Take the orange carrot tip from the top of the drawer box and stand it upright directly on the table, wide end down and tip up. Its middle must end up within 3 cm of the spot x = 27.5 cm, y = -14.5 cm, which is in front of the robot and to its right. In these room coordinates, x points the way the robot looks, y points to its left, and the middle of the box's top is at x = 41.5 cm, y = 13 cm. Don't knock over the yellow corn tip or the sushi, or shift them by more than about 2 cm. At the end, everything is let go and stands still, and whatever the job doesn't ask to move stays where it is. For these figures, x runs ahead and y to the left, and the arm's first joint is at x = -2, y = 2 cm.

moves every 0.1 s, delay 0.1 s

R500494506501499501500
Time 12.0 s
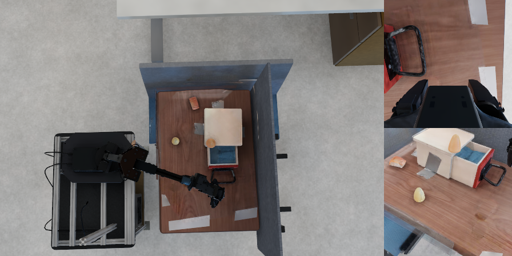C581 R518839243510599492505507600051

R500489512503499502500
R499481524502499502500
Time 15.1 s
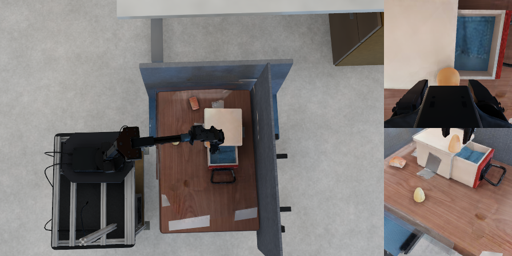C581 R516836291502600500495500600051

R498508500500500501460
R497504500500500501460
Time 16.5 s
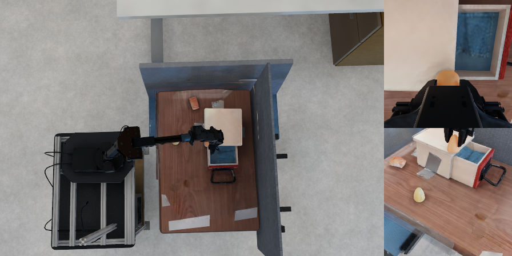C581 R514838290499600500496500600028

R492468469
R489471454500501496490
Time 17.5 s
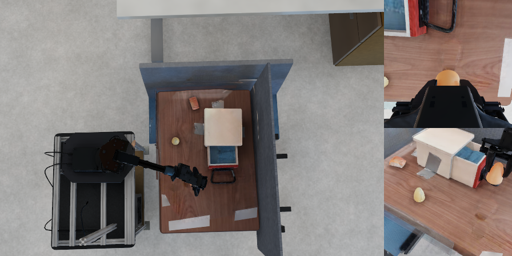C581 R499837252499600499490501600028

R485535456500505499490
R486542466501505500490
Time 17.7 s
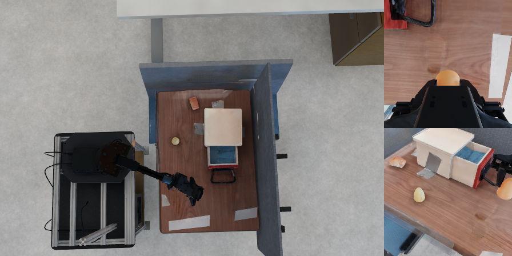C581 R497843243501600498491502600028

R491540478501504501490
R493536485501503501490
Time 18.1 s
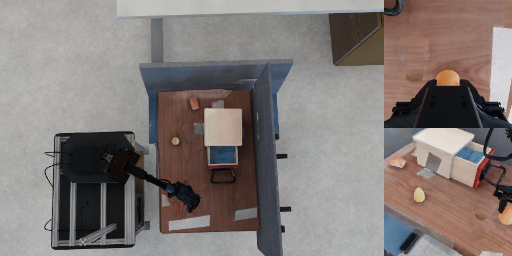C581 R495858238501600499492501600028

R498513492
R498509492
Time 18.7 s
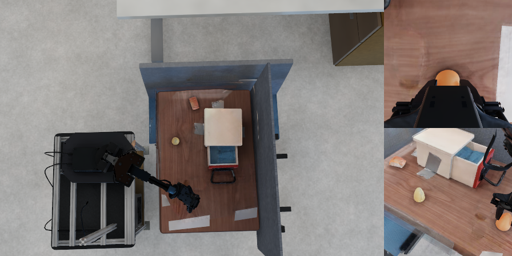C581 R495863238500600499492501600028

R498503492
R498503492
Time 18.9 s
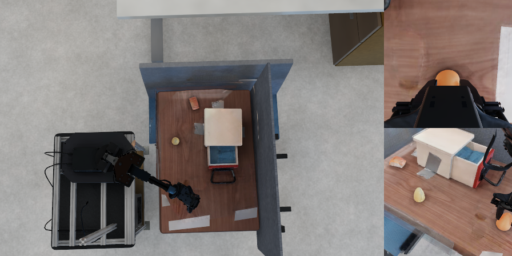C581 R495863238501600499492501600028

R498503492
R498502492
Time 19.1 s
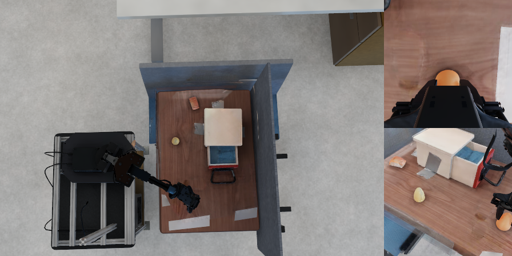C581 R495863238501600499492501600028

R498502494
R498502495
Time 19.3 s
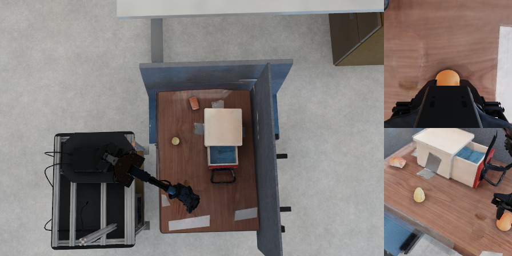C581 R495863237502600499493501600028

R498502495
R499502496
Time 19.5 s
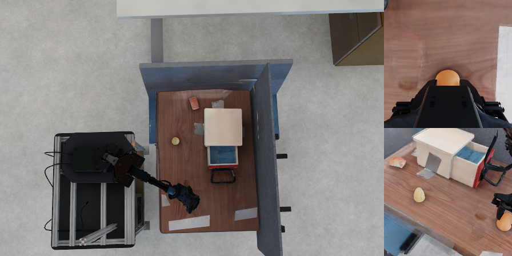C581 R495863237502600500494500600028

R499502496
R499501497
R499501497500501500524
R499501496500501500524
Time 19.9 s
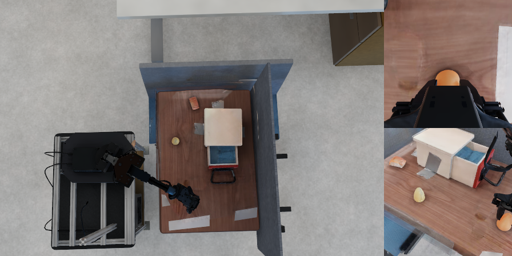C581 R495863237502600500494500600029

R498501497500501501521
R501494499
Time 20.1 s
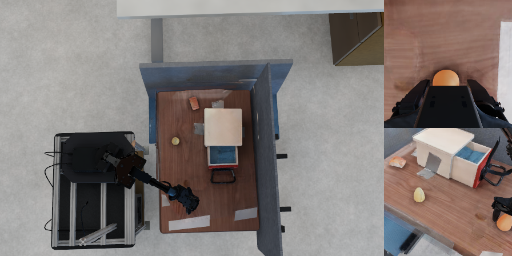C581 R494865236500600501495499600048

R502486500
R502481500
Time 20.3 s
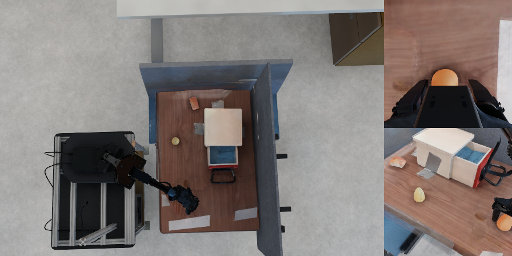C581 R494865236500600501496499600050

R501470501
R501458501
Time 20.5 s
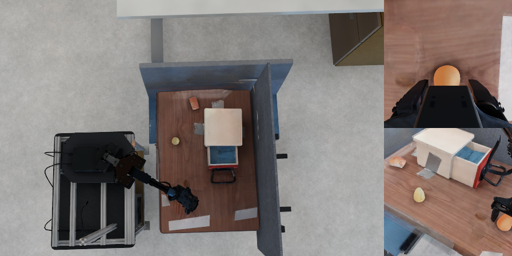C581 R492863237497600502495497600050

R496450503498500497500
R488448506498500496500
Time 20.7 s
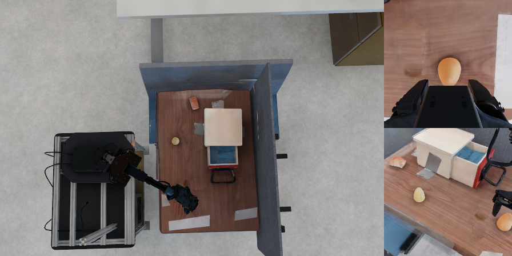C581 R492856238496600503495497600050

R479459511498500497500
R473472515498500498500
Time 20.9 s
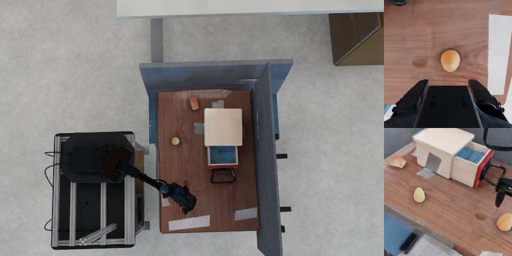C581 R490847239499600501495499600050

R476484514
R483488510
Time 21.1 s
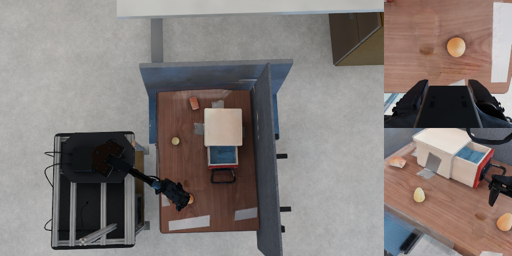C581 R484844241499600501496499600050

R491492506
R497494502
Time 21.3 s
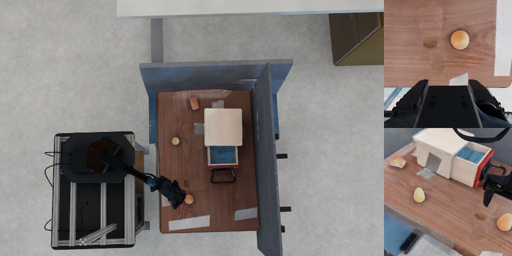C581 R482843243499600501496499600050

R499495501
R499496501
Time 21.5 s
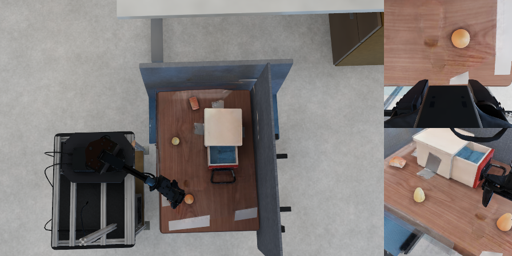C581 R481842243500600501496499600050

R499496501
R499496501
R499497501
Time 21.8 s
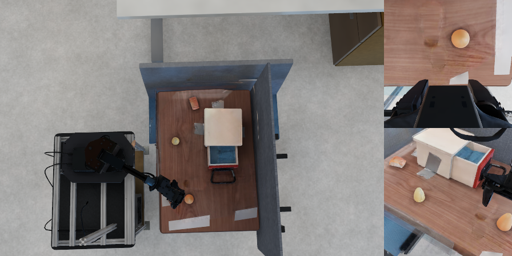C581 R481842243500600500496500600050

hold
hold
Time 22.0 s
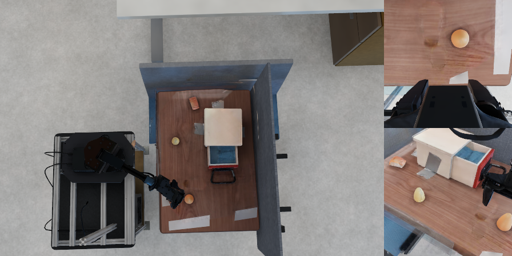C581 R481841243500600500495500600050

hold
hold
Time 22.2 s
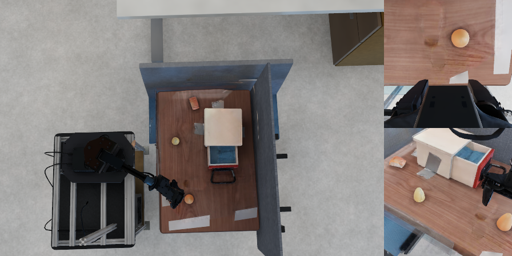C581 R481841243500600500495500600050

hold
hold
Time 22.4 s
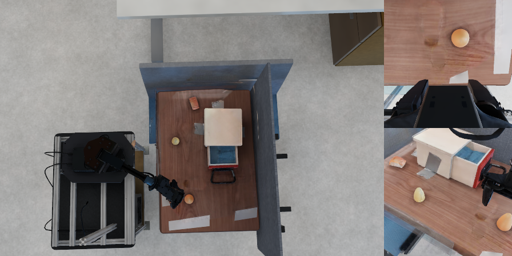C581 R481841243500600500495500600050

hold
hold
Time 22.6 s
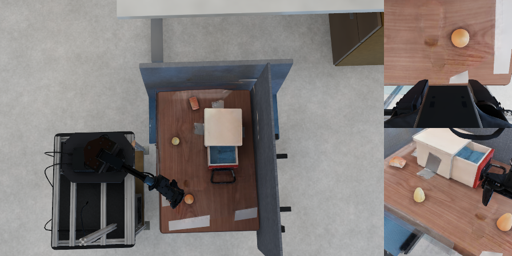C581 R481841243500600500495500600050

hold
hold
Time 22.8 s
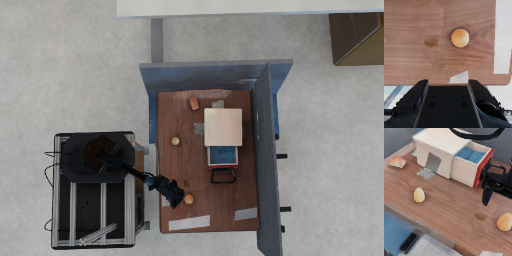C581 R481841243500600500495500600050

hold
hold
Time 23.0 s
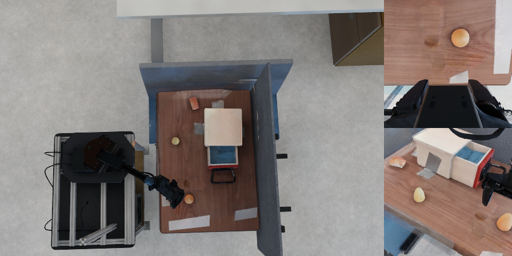C581 R481841243500600500495500600050

hold
hold
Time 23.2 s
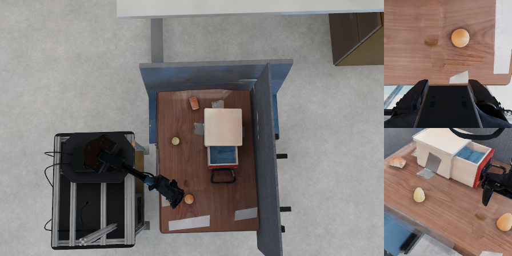C581 R481841243500600500495500600050

done
